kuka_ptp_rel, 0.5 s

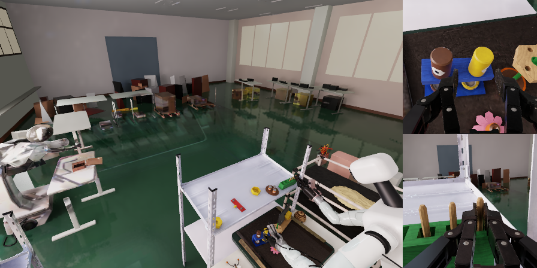R joints 53 -81 -52 33 76 -59 -116, 687 -282 366, 97 -19 17, -18 -98 -4, 8. L joints -46 37 61 -82 9 -3 11, 509 208 149, 74 -36 -57, -31 -93 19, 46. Camera -117 1122 1421, 79 -45 -42, -49 -87 0

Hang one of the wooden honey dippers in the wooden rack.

R: PTP_REL {A1 -2.33, A2 3.61, A3 2.99, A4 13.57, A5 4.13, A6 3.82, A7 -10.49}
R: GRIP(0.0)
L: PTP_REL {A1 -26.04, A2 -2.63, A3 29.04, A4 2.27, A5 -21.05, A6 4.77, A7 -16.62}
L: GRIP(41.6)
